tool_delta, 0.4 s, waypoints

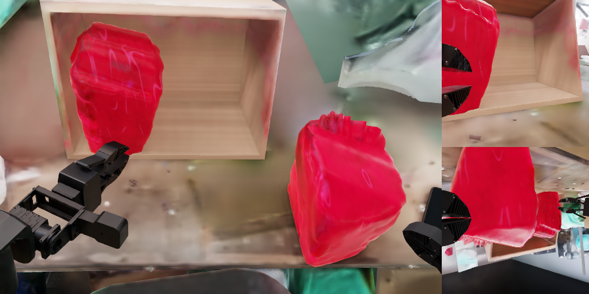R 350 707 421, -69 4 72, 2 -100 8, 0. L -150 770 613, 45 21 87, -6 98 -21, 18. Camera 857, 4 77 64, 100 -5 0

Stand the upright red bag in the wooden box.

R471498500503504500500 L517497487500504501501
